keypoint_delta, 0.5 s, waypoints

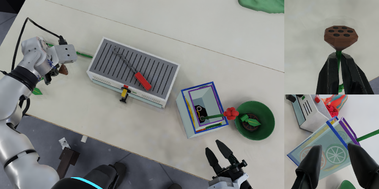R 186 710 51, -50 5 86, 55 -76 36, 35. L -269 777 282, -1 100 -1, 37 0 -93, 6. Camera 827, 0 96 26, 100 0 0

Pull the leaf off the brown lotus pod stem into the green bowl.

R385505498532438530582484516 L580412461621463512627469502
